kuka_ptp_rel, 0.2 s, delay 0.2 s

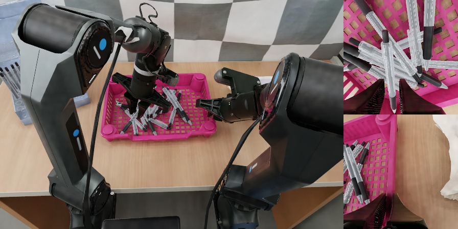R joints -21 78 -18 66 31 -73, 239 -132 44, 50 34 -80, 4 -93 -37, 7. L joints -29 101 -57 11 63 -1, 248 72 43, -10 23 -97, -53 -84 -14, 18. Camera -192 1 581, 62 -3 -78, -2 -100 2

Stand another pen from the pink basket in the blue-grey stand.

R: GRIP(1.1)
L: PTP_REL {A1 -0.05, A2 0.05, A3 -0.25, A4 -0.03, A5 0.27, A6 0.02}
L: GRIP(17.7)
